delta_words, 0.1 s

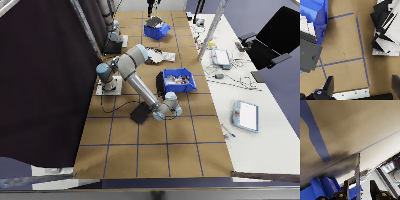R 98 964 631, -33 42 85, -87 -47 -10, 36. L -8 649 1391, -9 100 3, -16 2 -99, 87. Camera 1018, -1 87 49, 100 1 0

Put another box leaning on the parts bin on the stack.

R left 1 away 4 tipaway 0 close 36
